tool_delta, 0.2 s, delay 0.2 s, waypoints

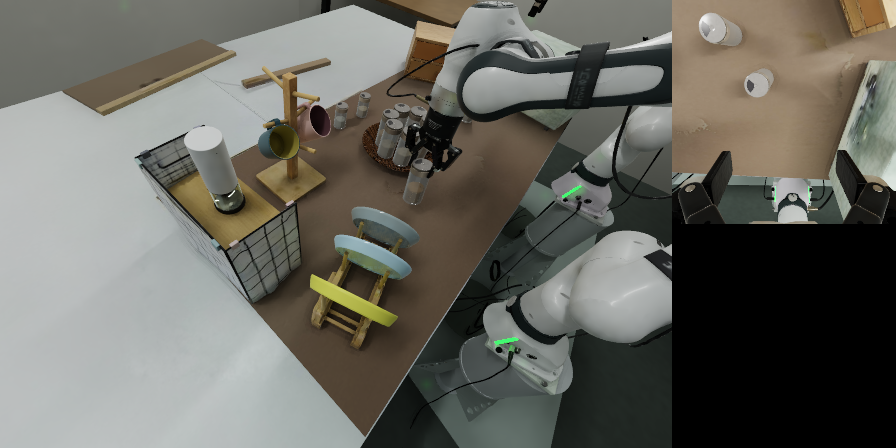R 694 247 1088, -1 100 -3, 64 3 77, 88. L 278 462 529, 2 100 -4, 67 -4 -74, 58. Camera 619, 9 81 58, 99 -11 0

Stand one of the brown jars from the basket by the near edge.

L492612520505500575460
